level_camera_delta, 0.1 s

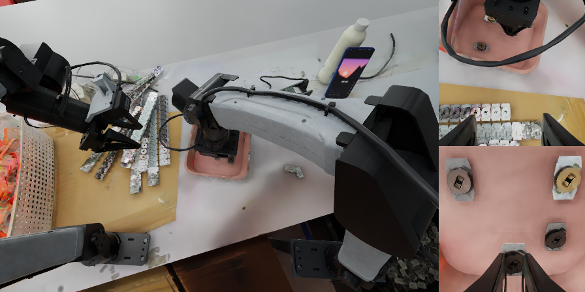R -13 508 193, 0 100 -1, 99 -1 -15, 15. L -193 384 191, 70 72 -1, 13 -14 -98, 49. Camera 554, -2 92 39, 100 2 0

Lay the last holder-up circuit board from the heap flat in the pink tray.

R499501500500500500494 L501497499500500498501
